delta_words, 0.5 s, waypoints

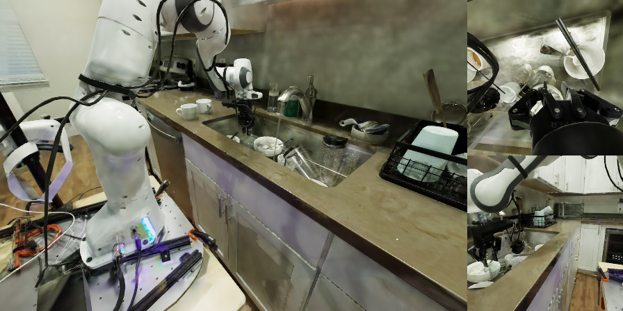R 66 381 922, 8 99 -13, -49 16 86, 42. Camera 337, 0 49 87, 100 0 0

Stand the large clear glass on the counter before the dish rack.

R right 5 down 55 cw 1 close 4
